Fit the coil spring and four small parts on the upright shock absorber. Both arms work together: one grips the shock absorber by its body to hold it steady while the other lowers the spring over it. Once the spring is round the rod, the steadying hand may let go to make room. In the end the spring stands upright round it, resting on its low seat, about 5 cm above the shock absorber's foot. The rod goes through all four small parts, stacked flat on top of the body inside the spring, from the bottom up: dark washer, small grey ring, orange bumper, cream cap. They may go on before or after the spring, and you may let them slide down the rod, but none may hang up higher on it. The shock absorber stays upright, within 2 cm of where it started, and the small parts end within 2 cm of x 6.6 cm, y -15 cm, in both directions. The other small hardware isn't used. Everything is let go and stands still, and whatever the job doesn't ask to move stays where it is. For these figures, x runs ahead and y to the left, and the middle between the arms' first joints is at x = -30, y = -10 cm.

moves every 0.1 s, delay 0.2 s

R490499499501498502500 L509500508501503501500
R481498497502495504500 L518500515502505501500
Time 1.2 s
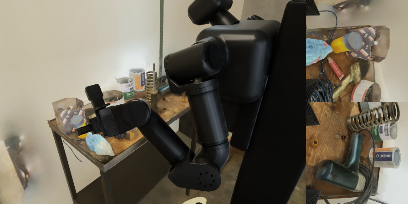C530 R565630537427559535543500590103e660586446 L438630424454559566581498558103e540619359

R473498496502493506500e510497523 L526502522502507500500
R469498496502492507500e512496529 L529503526502509501500e516491485
R472501494501492505500 L530503525502509501500e515489481
R470500494501493506500 L530504521501508500500
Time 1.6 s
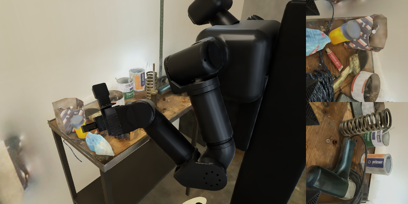C530 R555628537420552530535499594103e661587452 L446630432458555572586499551103e545617358

R467497496502492507500e500509527 L531503525502509500500
R466498496502491508500e499509530 L532502527503509501500e510488482
R479500497501494505500 L522502517502506500500e503488479
R480500496500495505500 L523504515501507500500
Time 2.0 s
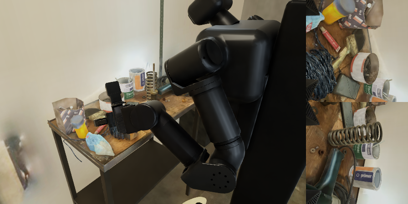C530 R543627535413543522525499597103e662590462 L457630441465552578591499541103e549614352

R472498496501493506500 L526502521502508501500
R467498496502492507500 L532504525503509500500
R478498497501495505500 L521504516501506500500e493491482
R480499497500494505500 L521504516501506499500e487491479
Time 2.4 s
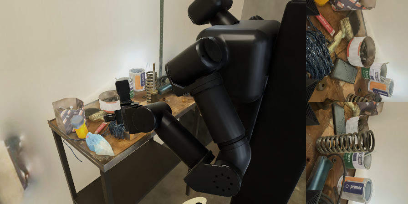C530 R533627534408536515516499599103e659595469 L466630449473549583595500532103e550610346

R474498497501492507500 L527504521502509500500
R470499497501492508500 L532503526503510500500
R480499498500495505500 L521504517501506500500
R481500499500495505500 L521503517502507500500e488497491
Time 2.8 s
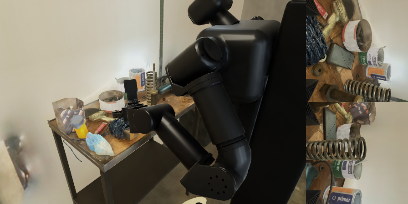C530 R523626532404527506506500600103e654600476 L475631456481546587597499522103e547608341

R477500498500493507500 L525502523503509501500e484498491
R474502498500492507500 L530504525503511500500
R483501499500495505500 L520502517502507500500
R493500500 L519502518502507500500
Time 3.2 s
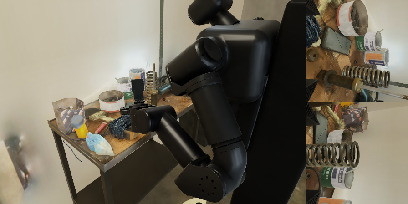C530 R515627531402519497497500600103e648605481 L484632464490543590599499511103e543608340

L523502523503509500500
L524502524503510500500
L519501520503508500500
L514501517503507500500
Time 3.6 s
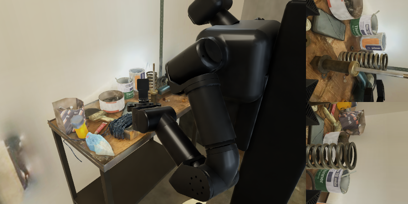C530 R513627531402517496496500600103e646607483 L492633472500540592600499501103e539610341

L511503514502507500500
L508503512502506500500
L507501511502505500500
L507501509501504500500
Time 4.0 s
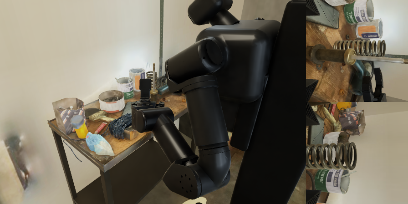C530 R513627531402517496496500600103e645607483 L496634477508537593600500492103e534612343

L506501507501504500500
L506501506501503500500
L505501505501503500500
L506500505501503500500
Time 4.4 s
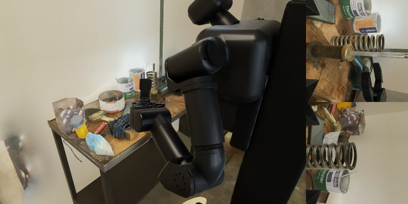C530 R513627531402517496496500600103e645607483 L498634480512536593599500487103e532613345

L505501505501503500500
L505501505
L503501503
L503500501
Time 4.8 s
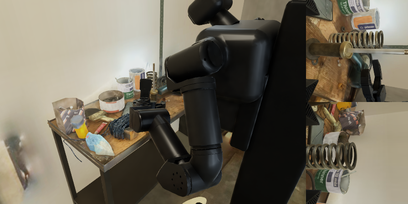C530 R513627531402517496496500600103e645607483 L499634482514535593599500484103e531614346

L503500501
L502500501
hold
hold
hold
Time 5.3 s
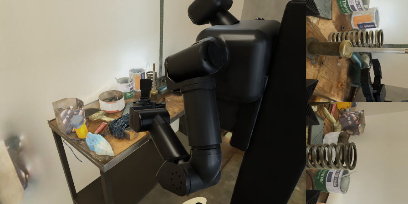C530 R513627531402517496496500600103e644608483 L499634482515534593599500484103e530615348

hold
R489502499 L503506512
R478505498 L505512525
R471505498500500500494 L505512529501500500464
R472505498500500500494 L503509525501500500464
R476503498500500500495 L502506520500500500469
R481503499500500500491 L501503515500500500476
